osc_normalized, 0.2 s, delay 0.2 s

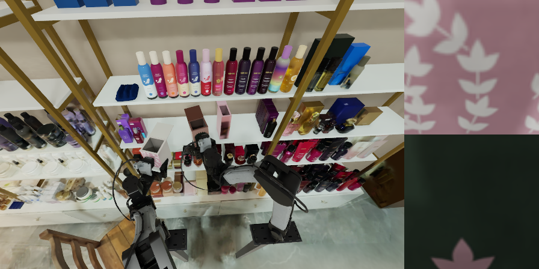R 400 59 98, 97 23 -5, 23 -97 8, 77. L 295 264 103, 94 -33 -1, -33 -94 2, 83. Camera -124 72 735, 66 -3 -75, -6 -100 -2

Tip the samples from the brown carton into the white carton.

[0.135, 0.013, -0.016, 0.007, 0.005, -0.052, -0.30, 0.000, 0.000, 0.000, 0.000, 0.000, 0.000, -0.41]
